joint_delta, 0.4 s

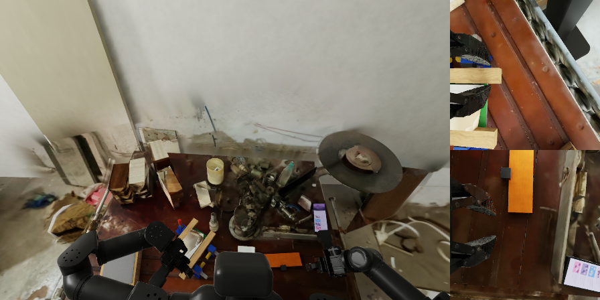R joints -73 -102 85 -133 -124 53 -41, 261 -366 74, 20 3 -98, 14 -99 -1, 39. L joints -90 80 -105 -139 -34 -57 -64, 200 228 72, -3 -7 -100, 50 87 -7, 39. Camera -92 34 1226, 68 4 -74, 7 -100 1

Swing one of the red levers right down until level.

R500500500500500500500501 L484510510494534491480501
